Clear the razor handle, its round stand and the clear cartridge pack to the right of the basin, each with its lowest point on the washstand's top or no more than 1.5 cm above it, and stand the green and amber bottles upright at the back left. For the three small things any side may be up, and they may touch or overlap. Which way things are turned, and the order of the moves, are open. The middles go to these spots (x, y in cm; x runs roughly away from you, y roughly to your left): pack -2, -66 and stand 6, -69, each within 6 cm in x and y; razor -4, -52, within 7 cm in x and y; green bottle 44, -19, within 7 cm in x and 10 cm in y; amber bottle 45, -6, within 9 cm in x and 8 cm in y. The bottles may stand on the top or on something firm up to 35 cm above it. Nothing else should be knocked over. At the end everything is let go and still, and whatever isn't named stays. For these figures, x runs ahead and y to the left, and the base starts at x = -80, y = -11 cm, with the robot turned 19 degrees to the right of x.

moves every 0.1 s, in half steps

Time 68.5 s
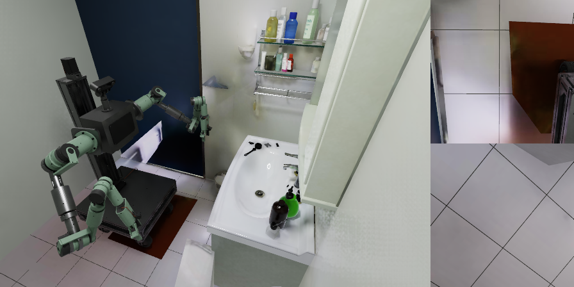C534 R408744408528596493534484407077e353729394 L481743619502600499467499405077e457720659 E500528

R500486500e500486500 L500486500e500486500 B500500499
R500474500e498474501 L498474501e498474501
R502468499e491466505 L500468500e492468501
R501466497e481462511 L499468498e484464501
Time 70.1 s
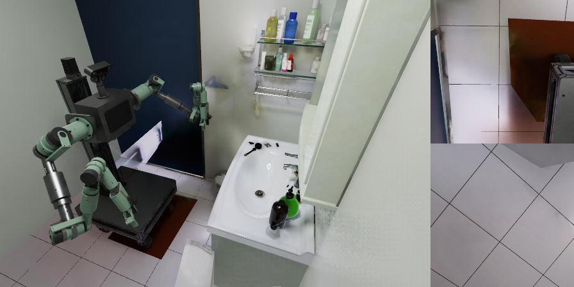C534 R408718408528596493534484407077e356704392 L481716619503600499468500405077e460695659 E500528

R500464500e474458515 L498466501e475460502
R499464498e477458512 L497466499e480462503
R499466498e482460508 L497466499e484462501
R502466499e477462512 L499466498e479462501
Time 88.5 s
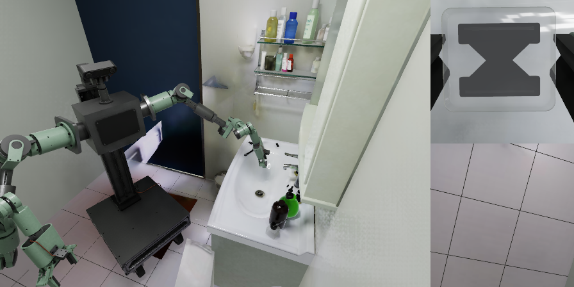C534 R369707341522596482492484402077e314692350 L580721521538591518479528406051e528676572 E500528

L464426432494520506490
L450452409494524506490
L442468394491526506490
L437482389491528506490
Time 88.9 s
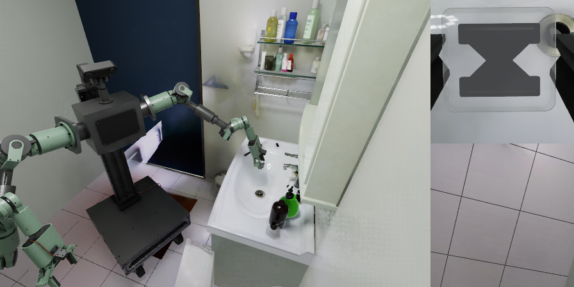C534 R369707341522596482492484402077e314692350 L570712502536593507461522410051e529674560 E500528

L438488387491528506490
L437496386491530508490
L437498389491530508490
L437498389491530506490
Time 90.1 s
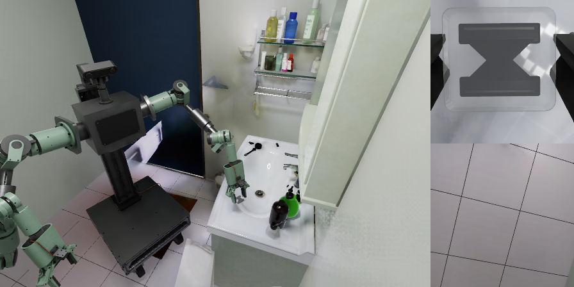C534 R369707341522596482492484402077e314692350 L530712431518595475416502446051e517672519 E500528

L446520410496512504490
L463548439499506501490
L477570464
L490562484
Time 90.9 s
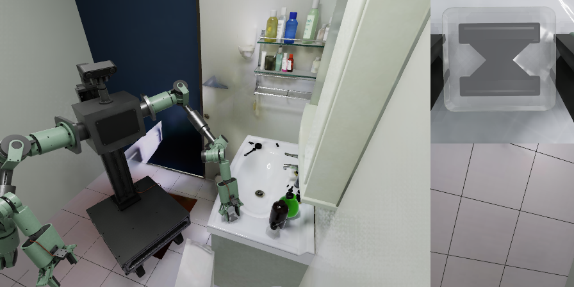C534 R369707341522596482492484402077e314692350 L523728419516595474414500449051e510676513 E500528

L500502500500500500526
L500500500500500500524
L500500500500500500510
hold
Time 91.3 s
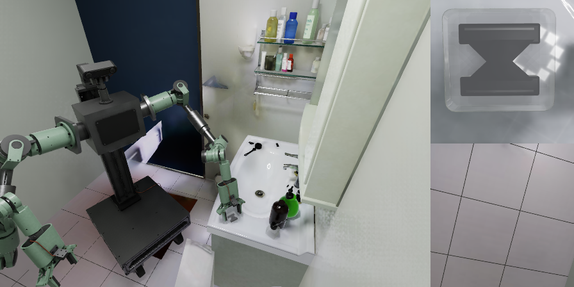C534 R369707341522596482492484402077e314692350 L523728419516595474414500449075e510676513 E500528

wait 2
L500484500
L500470500
L501436501499500499500
L503404500497498497500
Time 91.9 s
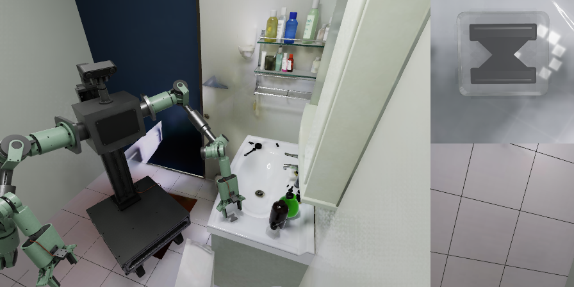C534 R369707341522596482492484402077e314692350 L523720420517595474414501449075e511673512 E500528

L533388502487494493500
L558382505479492487500
L590400513473488481500
L609418517471486478500
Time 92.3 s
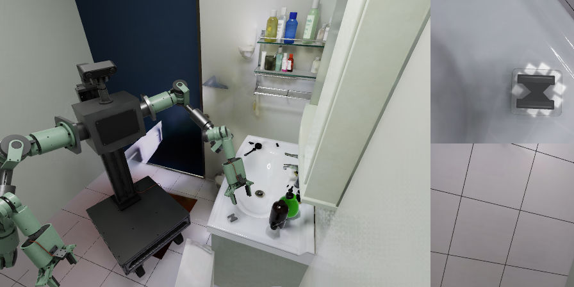C534 R369707341522596482492484402077e314692350 L536697421528587460417501444075e518668516 E500528

L617426520471486478500
L617426520472486480500
L602434518479488484500
L593440515485492487500
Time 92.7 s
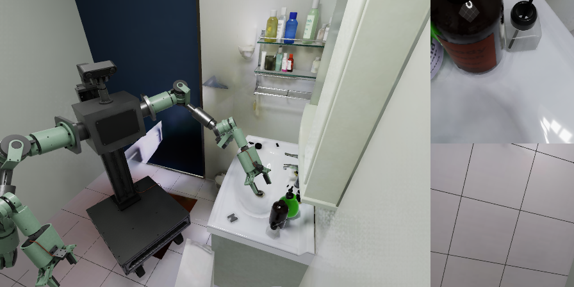C534 R369707341522596482492484402077e314692350 L559682424543574448423501436075e525667528 E500528

L562460509490496493500
L540474506494496497500
L517488503
L504498501
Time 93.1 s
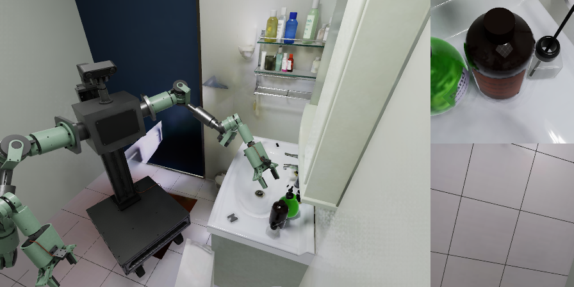C534 R369707341522596482492484402077e314692350 L566677425546571447425500434075e527666531 E500528

hold
hold
L509508492500500500485
L517520483500500500485
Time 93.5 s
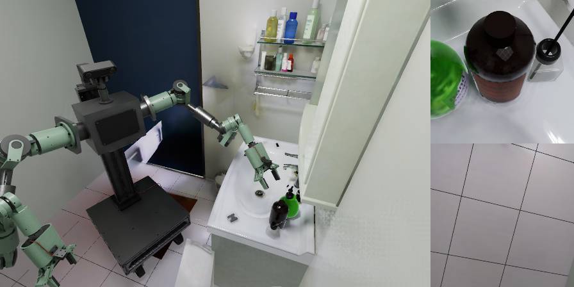C534 R369707341522596482492484402077e314692350 L568678424546571446424500435066e527666530 E500528

L533544465500500500488
L544564451
L537560455
L529554464
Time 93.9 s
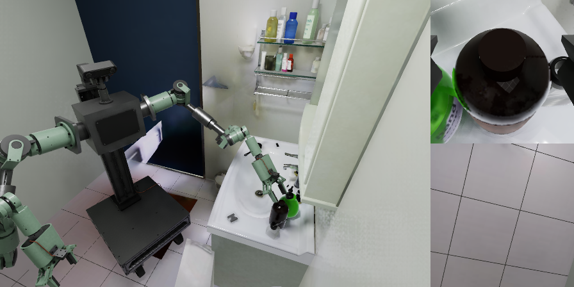C534 R369707341522596482492484402077e314692350 L576690415546570446424499435057e525668528 E500528

L519536476
L510520487
L506510494500500500460
L501504499500500500460
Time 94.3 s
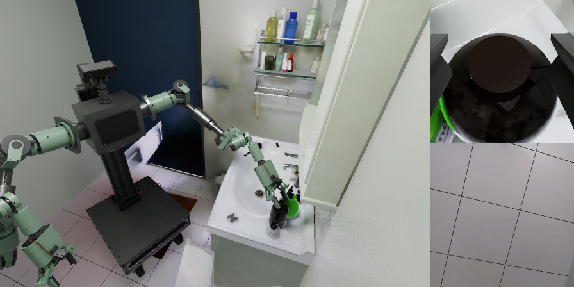C534 R369707341522596482492484402077e314692350 L578694412546570446424499435039e524668526 E500528

L500500500500500500460
L500498500500500500472
L500500500500500500476
L500500500500500500476
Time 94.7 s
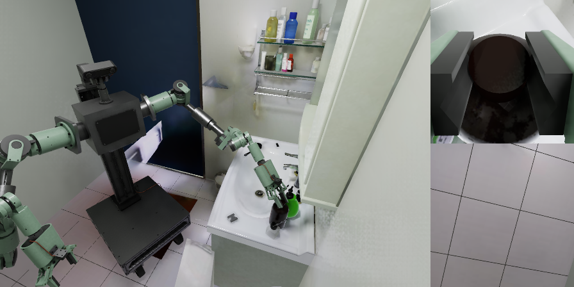C534 R369707341522596482492484402077e314692350 L578694412546570446424499435025e524668526 E500528

L500500500500500500476
L500490500
L500478500
L501460501
L500446500
L501450499
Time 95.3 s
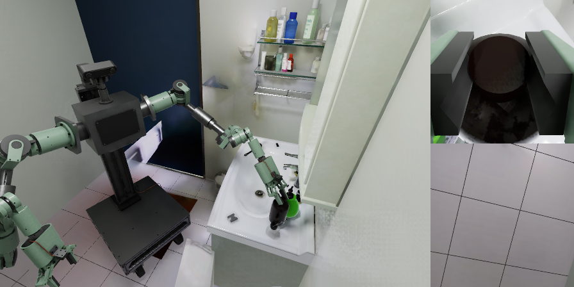C534 R369707341522596482492484402077e314692350 L578688413546572448424500434025e525665524 E500528

L501466499
L501484499
L501494499
hold
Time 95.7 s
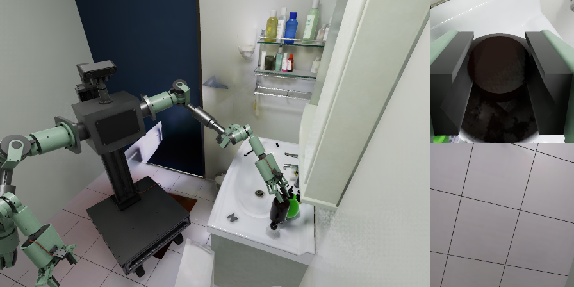C534 R369707341522596482492484402077e314692350 L578686413546572447424500434025e525663524 E500528

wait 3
L491498506
L483498511
L464498526500498500490
L449498539500496500490
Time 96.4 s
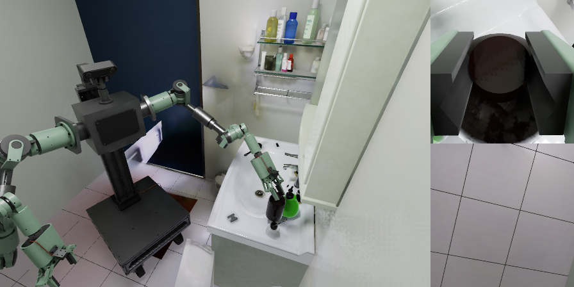C534 R369707341522596482492484402077e314692350 L572685417546572448425500434025e525666526 E500528

L437500564500494500490
L432500585500490500490
L455500603501490499490
L479502613501490499490
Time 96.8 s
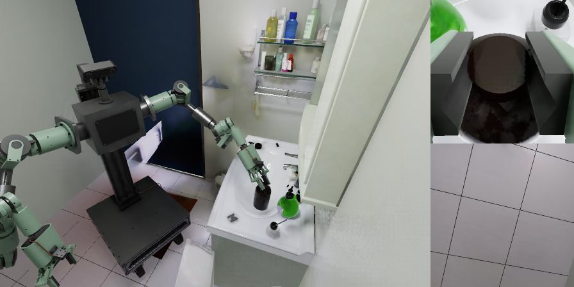C534 R369707341522596482491484402077e314692350 L560685435550571451429500429025e525673536 E500528

L506504623501486501490
L521502630501484501490
L532502633501482499490
L534504629501482499490
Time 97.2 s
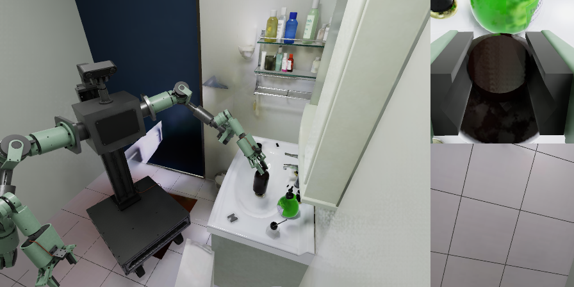C534 R369707341522596482491484402077e314692350 L565685462555572457438501421025e527676554 E500528

L538502631500480500490
L542500629500480500490
L549500628500480500490
L555500625500478500490e490504585
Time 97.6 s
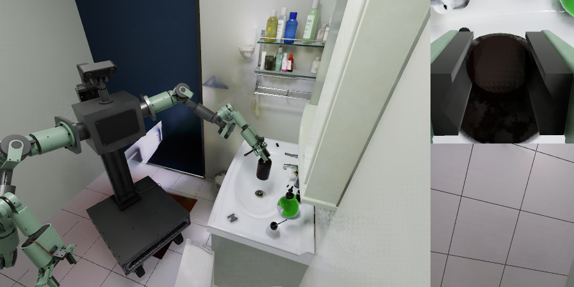C534 R369707341522596482491484402077e314692350 L574685489561571466451500413025e527677573 E500528

L561500622500478500490e488502579
L565502621503478500490
L574500615501480499490
L575502608500480500490
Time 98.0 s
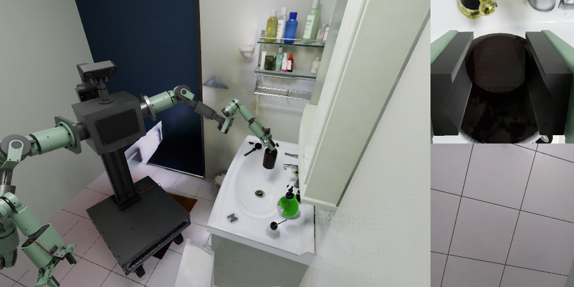C534 R369707341522596482491484402077e314692350 L589685513566571476465500406025e524677589 E500528

L579500610500480500490
L582500607500480500490
L584502606500482500490
L586500606500482500490
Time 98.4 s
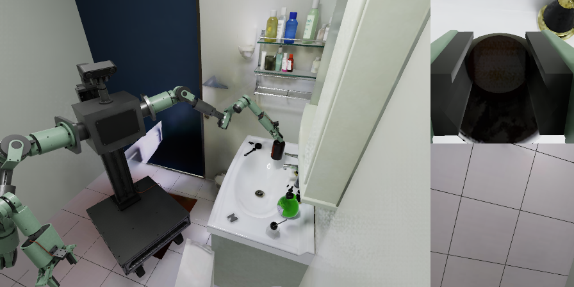C534 R369707341522596482492484402077e314692350 L606685536568571485478500402025e522674601 E500528

L586498603500484500490
L588498602500486500490
L585498599500488500490
L582498593500488500490
